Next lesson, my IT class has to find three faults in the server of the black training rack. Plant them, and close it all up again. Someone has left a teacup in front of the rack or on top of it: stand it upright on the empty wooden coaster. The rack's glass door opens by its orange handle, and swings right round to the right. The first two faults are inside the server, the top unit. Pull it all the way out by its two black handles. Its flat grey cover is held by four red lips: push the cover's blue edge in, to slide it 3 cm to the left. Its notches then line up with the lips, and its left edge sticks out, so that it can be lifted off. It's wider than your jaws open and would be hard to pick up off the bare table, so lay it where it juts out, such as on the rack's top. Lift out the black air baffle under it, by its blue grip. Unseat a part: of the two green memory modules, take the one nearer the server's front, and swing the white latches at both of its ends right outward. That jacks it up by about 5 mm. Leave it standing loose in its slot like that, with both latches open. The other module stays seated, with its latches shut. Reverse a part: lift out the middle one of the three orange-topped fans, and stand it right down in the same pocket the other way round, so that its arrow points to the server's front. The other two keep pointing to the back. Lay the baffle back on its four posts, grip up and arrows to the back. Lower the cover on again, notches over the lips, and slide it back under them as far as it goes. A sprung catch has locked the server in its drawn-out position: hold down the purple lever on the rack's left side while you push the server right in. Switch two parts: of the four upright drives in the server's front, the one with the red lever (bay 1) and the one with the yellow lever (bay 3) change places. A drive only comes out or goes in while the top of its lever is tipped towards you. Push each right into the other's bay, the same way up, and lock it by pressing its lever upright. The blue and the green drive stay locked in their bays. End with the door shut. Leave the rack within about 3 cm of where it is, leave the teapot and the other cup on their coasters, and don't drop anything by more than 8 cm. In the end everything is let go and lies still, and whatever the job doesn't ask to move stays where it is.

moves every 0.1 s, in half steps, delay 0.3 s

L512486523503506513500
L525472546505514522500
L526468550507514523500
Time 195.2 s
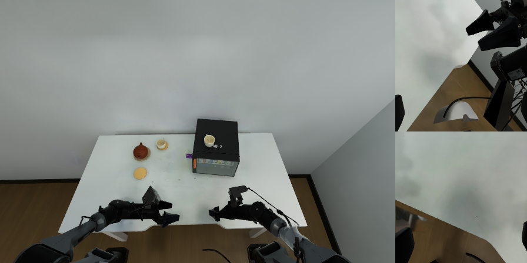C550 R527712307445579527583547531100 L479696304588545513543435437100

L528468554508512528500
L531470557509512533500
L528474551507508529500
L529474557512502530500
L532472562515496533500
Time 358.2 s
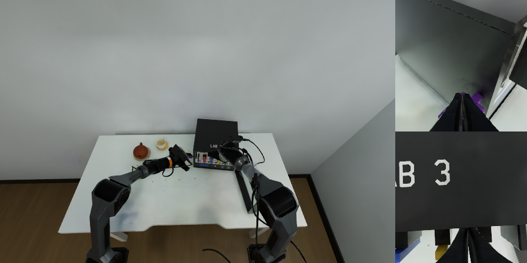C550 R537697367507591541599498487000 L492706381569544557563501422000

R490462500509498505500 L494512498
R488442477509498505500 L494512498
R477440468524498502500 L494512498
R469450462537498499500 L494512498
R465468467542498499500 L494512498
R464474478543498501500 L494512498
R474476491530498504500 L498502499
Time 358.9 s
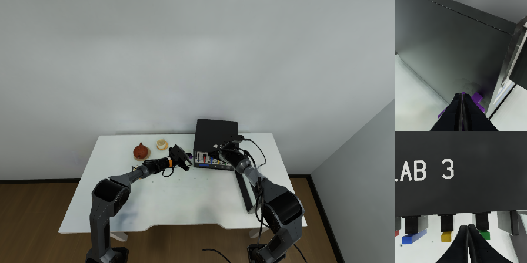C550 R535691363508587549599498488000 L492706381569544557563501422000

R483478499517498504500 L501492498
R489482501509498505500 L503486500
R490484500505498504500 L503478503
R490486500505498504500 L505472504
R490486500 L508464506
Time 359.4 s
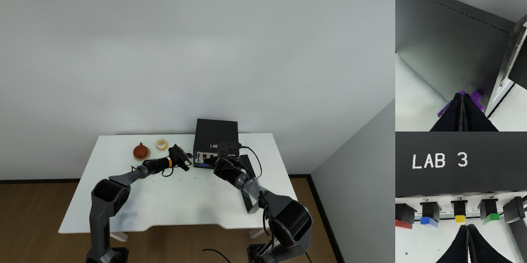C550 R532690361509577563599498487000 L492706381569545556563499422000

R492486501 L493442496506498499514
R492486501 L475422487508498499506
R490486500 L472420487510498498500
R490486500 L462410490512496494504
R493486499 L455394492518492491508
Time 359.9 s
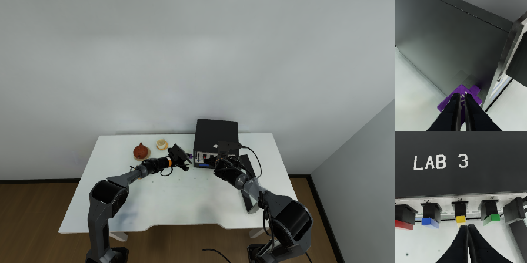C550 R532689361509577563599499487000 L489705378567550555564499423007

R493486499 L448384488520490488505
R493488499 L464394494520492488500
R493486499 L463394495522492489511
R493486499 L457392493523490488510
R492486501 L452388492523490488505
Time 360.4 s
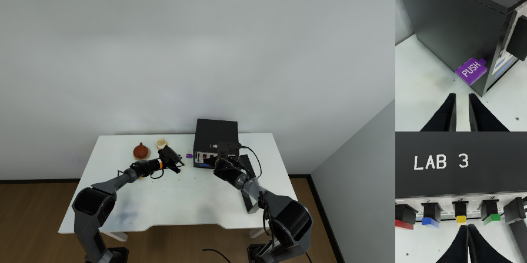C550 R532689361509577563599499487000 L477699374562552560569501428010

R493486499 L461394497522492489500
R492486501 L470400499522494489510
R492486501 L477406497519496490510
R493486499 L483412496519498490505
R493486499 L487416497519498490500
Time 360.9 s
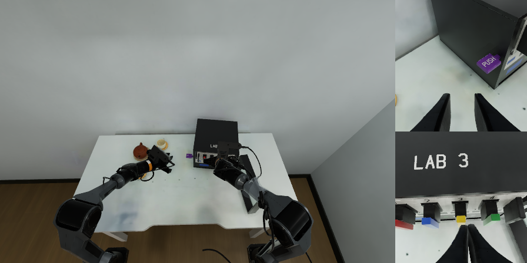C550 R532689361509577563599499487000 L466691371557548567575503434024

R492486501 L493418499518500491500
R492486501 L497420500518500491500
R492486501 L499420502518502491500
R493486499 L500424500519502492500
R493486499 L498424499518502491500
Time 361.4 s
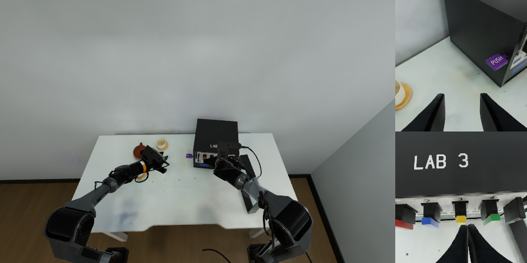C550 R532689361509577563599499487000 L460687369554547570578504437029

R493488499 L500426500518502491500
R492490501 L507426504518504491500
R493490499 L512430504518504491500
R494492501 L516432503518506491500
R494492501 L516432503518506491500
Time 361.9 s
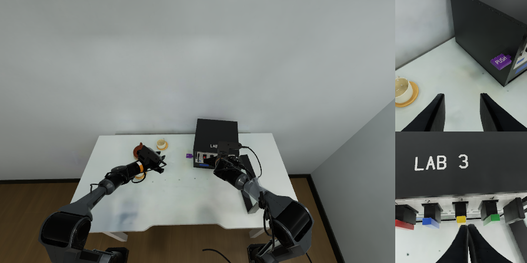C550 R532689361509577564599499488000 L457685369552546572579505439029

R494494501 L515430504518506491500
R496494499 L516430505518506491500
R497494500 L517430504518506491500
R497494500 L517430504518506491500
R497494500 L517430504518506491500
R497494500 L516430505518506491500
R497494500 L516430505518506491500
R497494500 L516430505518506491500
R497496500 L516430505518506491500
L517430504518506491500
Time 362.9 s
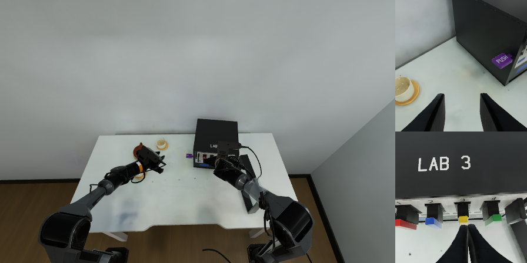C550 R531688361508576564599500488000 L457686368552546572579504439029

L515438504516504493500
L509456505511502496500
L506470505508502496500
L506474505507502495500
L506474505507502498500
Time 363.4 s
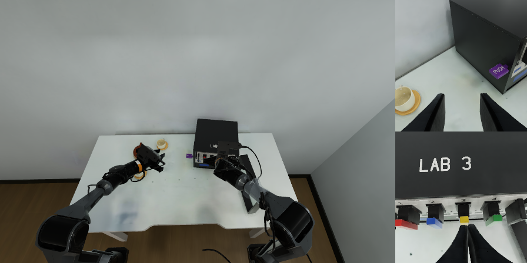C550 R531688361508576564599500488000 L458680368554542573578505438029

L506474505505502497500
L506476505505500497500
L505476504505500497500
L505478504505502497500
L505478504505502497500
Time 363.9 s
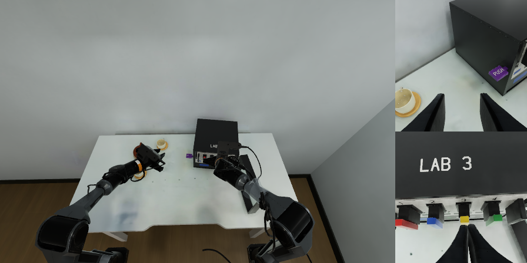C550 R531688361508576564599500488000 L458680369555541573578506438029

L505478504505500497500
L505478504507502498500
L505478504507502498500
L505478504505500497500
L505478504505500497500
L505478504505500497500
L505478504505500497500
R502510523 L505478504505500497500
R502520545 L505478504505500497500
R501528542 L505478504505500497500
R506536528 L505478504505500497500
R507532513 L505480504
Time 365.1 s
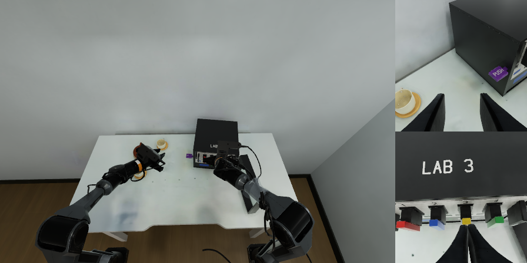C550 R530688363507575565599502488000 L458679369555541573578506438029

R508530509 L503484503
R509526505 L504490501
R509524502 L504496498
R509524489 L504498498
R509526479 L504498498
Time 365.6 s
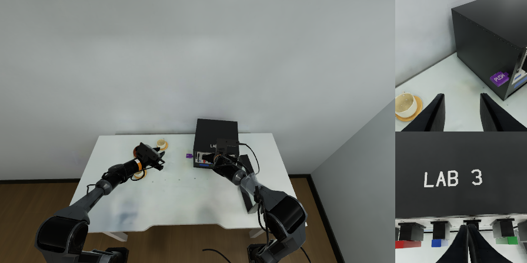C550 R529691367506575566599502489000 L458677369555539574579506439029

R507528472
R502524468
R501526467
R502532466
R501536467
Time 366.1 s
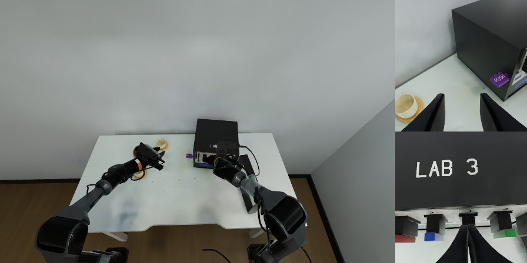C550 R530693364507575566599501488000 L458677369555539574579506439029

R502538468
R503534477495500496500
R505530484495500496500
R506526489494498498500
R505524491493498496500
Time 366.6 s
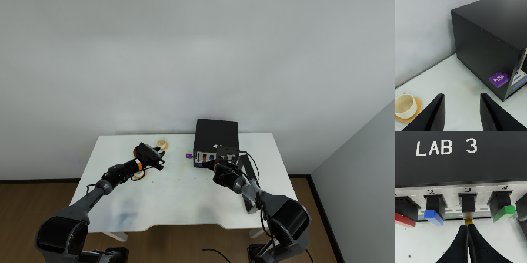C550 R530695360506574567599502488000 L459677369555539574579506438029

R501496496494498495500
R496470502495498496500
R493462505
R493464505
R472480516495502496500
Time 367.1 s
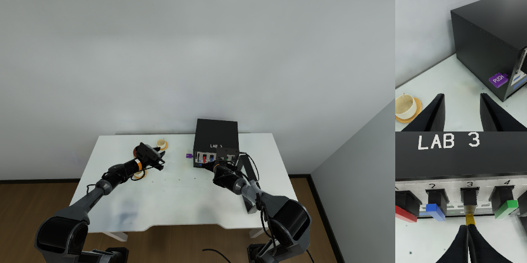C550 R528694360505575566599502489000 L459677369555539574579506438029

R450494526495502496500
R451508525494502495500
R447518524494500495500
R443520529495502493500
R455520523495502493500
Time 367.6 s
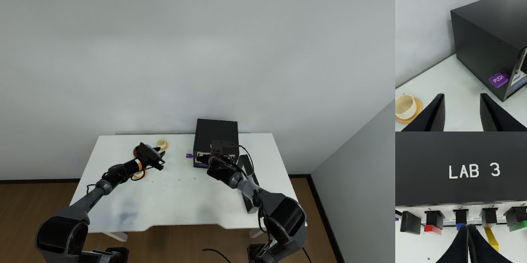C550 R520687365504574567599504489000 L459677369555539574579506438029

R477522512494502495500
R495524503494502495500
R504532501494502495500
R507538501497500495500
R507532501
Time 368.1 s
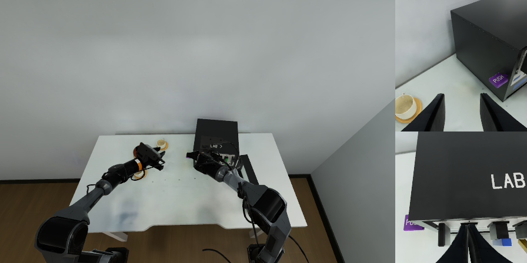C550 R511689369505575566599503489000 L459677369555539574579506438029

R508528499
R506524489
R505526481
R503528471
R500524469
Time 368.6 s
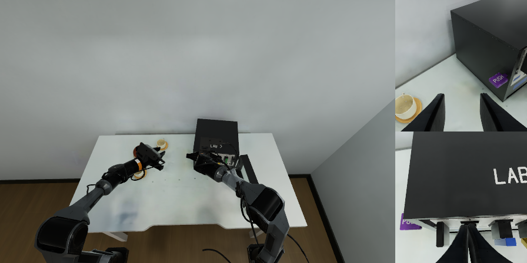C550 R512692369506575566599502489000 L459677369555539574579506438029

R501526467
R501530467
R502534468
R503534471
R504526480
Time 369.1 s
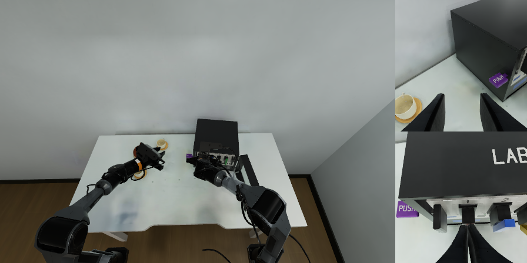C550 R511695364506575566599502489000 L459677369555539574579506438029

R504516488
R505510494
R507510495
R506492492497500497512
R506476489497500497512
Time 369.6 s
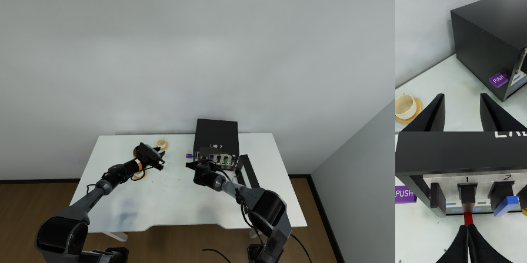C550 R511698361506575566599502488000 L459677369555539574579506438029

R504462488497500497519
R506454487498500496512
R508470491497502495506
R509488492497502495500
R509502495497502495500
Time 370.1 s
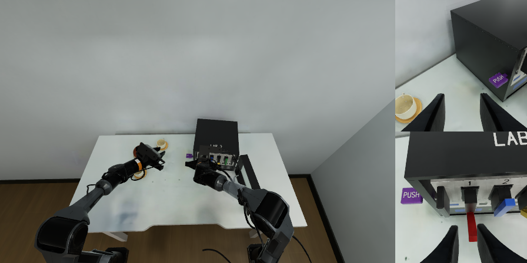C550 R510692360505575566599503489022 L459677369555539574579506438029

R509506495
R509506495
R509506495
R508506496
R508506496
R509506495
R509506495
R509506495
R508506496
R508506496
R507506495
R507506495
R505504497
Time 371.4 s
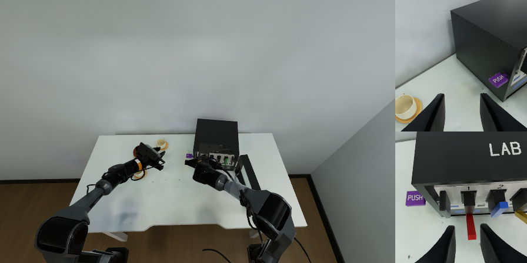C550 R510690359506575566599502489022 L459677369555539574579506438029

R505506497
R505506497
R505504497
R505504497
R505506497
R505504497
R505504497
R507520511
R508534525
R511544534
R510546539
R508536532
R506530528
R505524525
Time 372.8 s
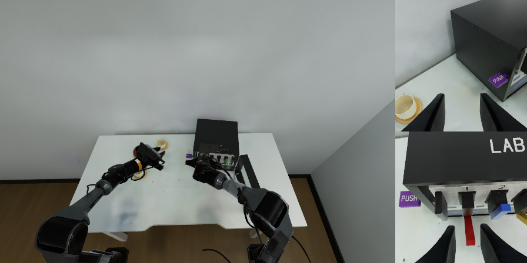C550 R511694362507576564599501488022 L459677369555539574579506438029

R504522524
R504522521
R505520519
R505520519
R505520519
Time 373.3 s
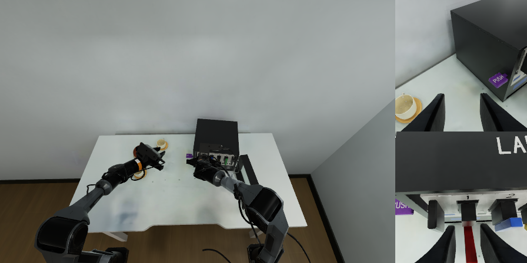C550 R511698366507576564599500489022 L459677369555539574579506438029

R505516517
R506512512
R505510509
R505508509
R505508507
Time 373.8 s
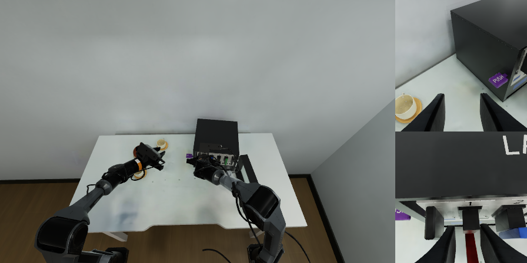C550 R511701368507576564599500489022 L459677369555539574579506438029

R505508507500500500477
R505508507500500500477
R504508508500500500487
R502508507500500500487
R502508507500500500487
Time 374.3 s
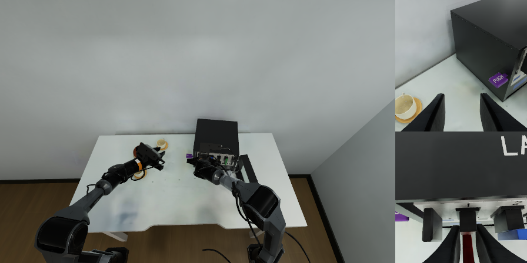C550 R512701368507576564599500489014 L459677369555539574578506438029

R502508507
R502508507
R502508507
R502508507
R502506507
R502506507
R502506507
R502506507
R502506507
R502506507
R502506507
R502506507
R502506507
R502506507
R501506493
R499506479
R498508455
R496508432
R495508408
R493506398
R495500395
R498492398
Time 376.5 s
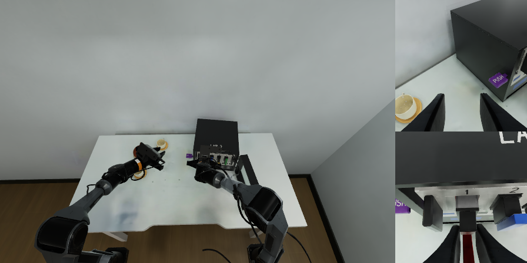C550 R511701362506575566599502489014 L459677369555539574578506438029

R512452422494500498490
R529412449494502498490
R544380469493502496490
R550368476491502498490
R549382496491500498490
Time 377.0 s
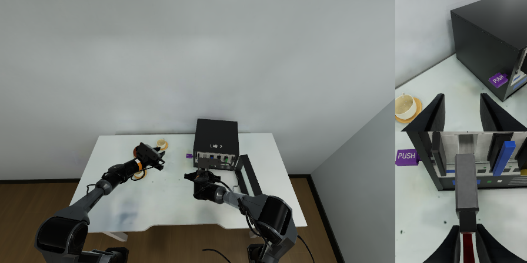C550 R510697347505577564599502490014 L459677369555539574578506438029

R551400513490502497490
R540440540493500496490
R529472557495500496490
R518494564
R510504570
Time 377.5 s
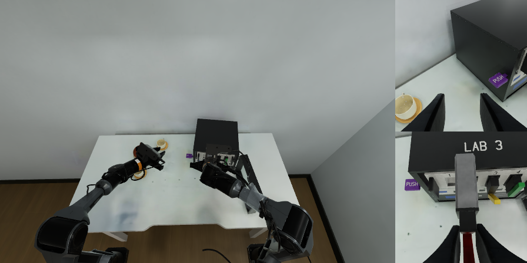C550 R518674350506579562599502488014 L459677369555539574578506438029

R505504573
R503502575
R503500575
R502498571
R499498561
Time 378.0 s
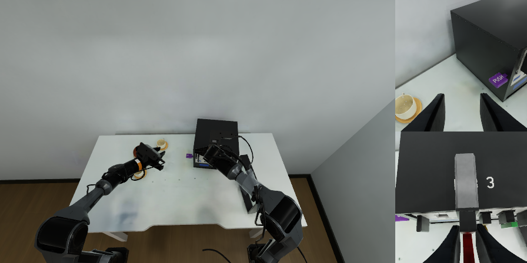C550 R522676367508579560599500487014 L459677369555539574578506438029

R498496547
R496500533
R494502523
R493504518
R493502512
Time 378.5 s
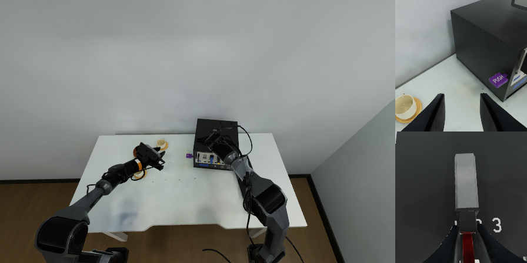C550 R524678381508580560599500487014 L459677369555539574578506438029

R492502504
R490502497
R489504494
R492508491
R495508491
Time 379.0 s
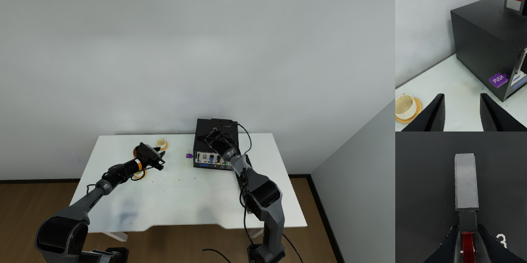C550 R524681385508580560599500488014 L459677369555539574578506438029

R495506491
R496504489
R497504487
R497504487
R497504487
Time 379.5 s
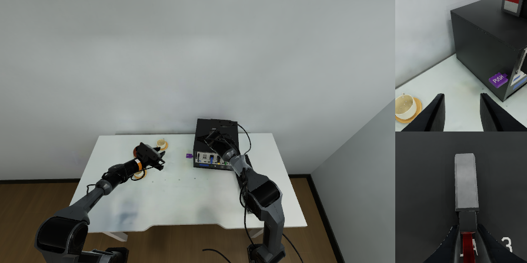C550 R523682386506579561599501489014 L459677369555539574578506438029

R497504487497500500514
R497504487497500500513
R497504487497500500510
R497502487
R497500487
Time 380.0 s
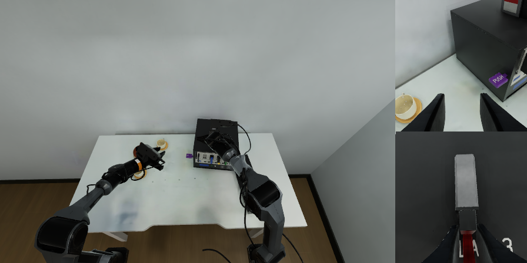C550 R523682386506579561599501489025 L459677369555539574578506438029

R499498489
R499496492
R499494492
R498492493
R499490494
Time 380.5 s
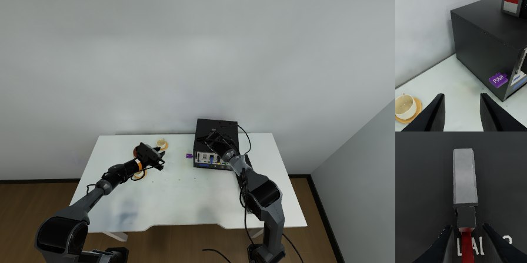C550 R523683385507580560599500488025 L459677369555539574578506438029

R498490493
R499490494
R499490494
R498490493
R498490493
R499490494
R499490494
R499490494
R498490493
R497474482
R497460469
R497454456
R496454451
R507476434500498497500
R517496419
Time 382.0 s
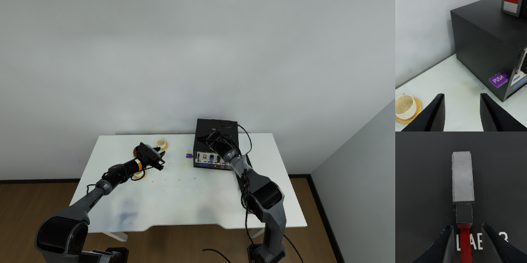C550 R523678382506579561599501488025 L459677369555539574578506438029

R518506427501500498500
R513522436506500499500
R510534444507498501500
R509540448507498501500
R504526467
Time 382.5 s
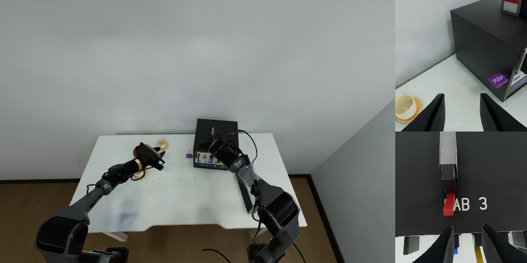C550 R527677369508579561599500488025 L459677369555539574578506438029

R500522474
R499522479
R499524479
R500522482
R498516483
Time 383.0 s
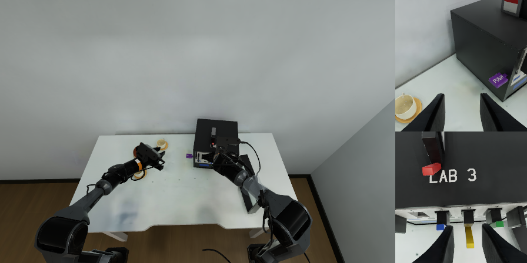C550 R529684361508577563599500488025 L459677369555539574578506438029

R497512485
R499510486
R499510486
R499512486503498500500
R497510487
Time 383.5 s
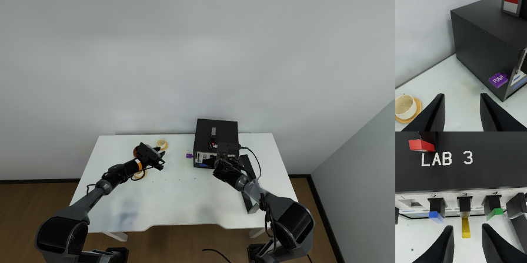C550 R530689359508577563599500488025 L459677369555539574578506438029

R496504492
R495500496
R495498496
R495498496
R497498495
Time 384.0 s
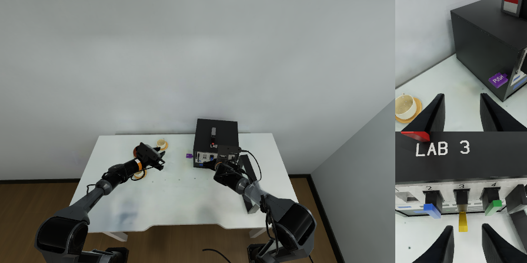C550 R531691357508576564599500488025 L459677369555539574578506438029

R497498495
R497498495
R495498496
R495498496
R497498495
R498498496
R498498496
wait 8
R504500527500500500483
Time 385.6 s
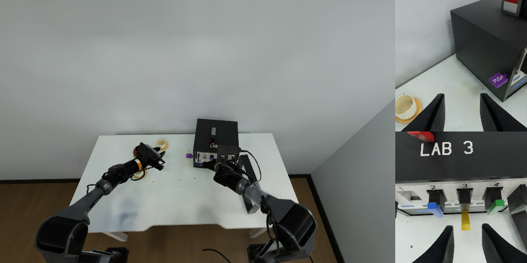C550 R530690357507576565599501489025 L459677369555539574578506438029

R507498555500500500483
R505500563500500500488
R503502557
R499512536499500502496
R499520523
R499524514
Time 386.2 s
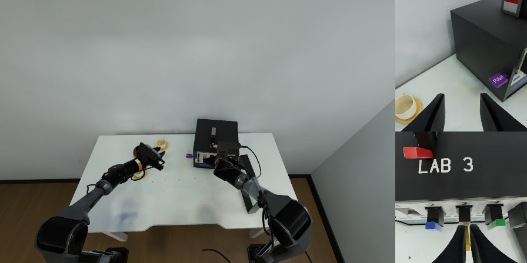C550 R531690364508576565599500489001 L459677369555539574578506438029

R498524512
R501520508
R504516508
R503514497
R501516486
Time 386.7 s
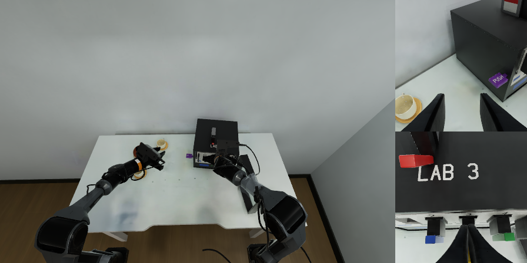C550 R530693366507576565599500489000 L459677369555539574578506438029

R499518479
R496514476
R492512475
R493514477
R493516477
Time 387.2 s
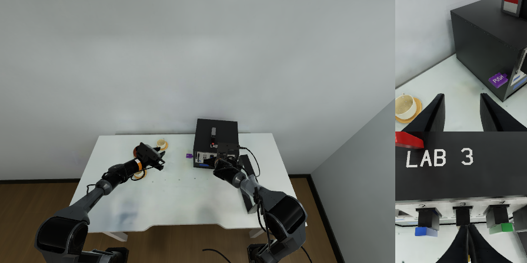C550 R532696363508577564599499488000 L459677369555539574578506438029

R493520477
R494514485
R495508493
R495506496
R495506496
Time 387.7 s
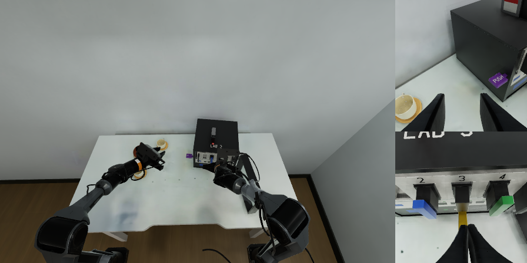C550 R531698358508576565599500488000 L459677369555539574578506438029

R495488493497498500514
R496470492499498502512
R496456492499498502519
R498446493500500500512
R498460496498500499506
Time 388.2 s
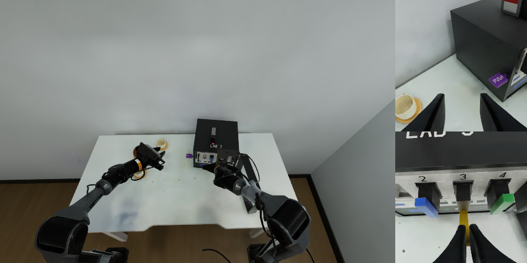C550 R530697358507576565599501489011 L459677369555539574578506438029

R500478497
R500492500
hold
R499496502
R499496502
